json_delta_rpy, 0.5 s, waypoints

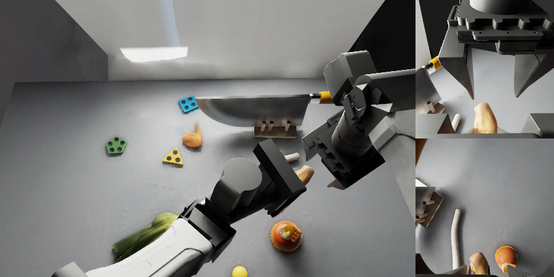R 398 -164 170, 16 -17 -97, -82 -57 -4, 58. L 392 -124 122, 51 -82 -26, -86 -52 -2, 28. Camera 142 32 736, 49 2 -87, 5 -100 0

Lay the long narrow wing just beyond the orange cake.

{"right": {"position": {"x": -6.4, "y": 4.8, "z": -12.9}, "rotation": {"roll": 0.1, "pitch": 2.7, "yaw": -0.1}, "grip": 0.78}, "left": {"position": {"x": -9.2, "y": -17.8, "z": -19.0}, "rotation": {"roll": 0.0, "pitch": 0.0, "yaw": -0.5}, "grip": 0.00}}
